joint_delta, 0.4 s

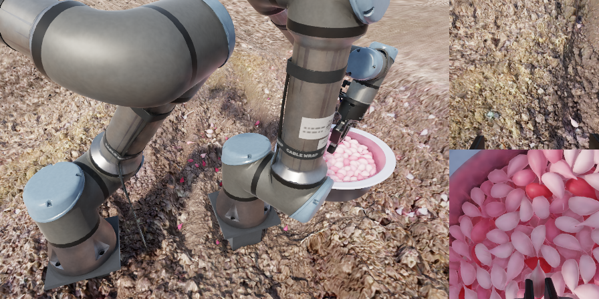R joints -149 -89 -127 -73 96 -92, 77 -538 197, -7 32 -95, 52 -79 -31, 13. L joints -45 -53 -111 -86 70 41, 372 265 532, 47 -1 -88, 0 -100 1, 88. Camera -505 9 753, 75 -25 -61, -31 -95 0

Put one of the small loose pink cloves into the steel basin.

R500485490525500500512
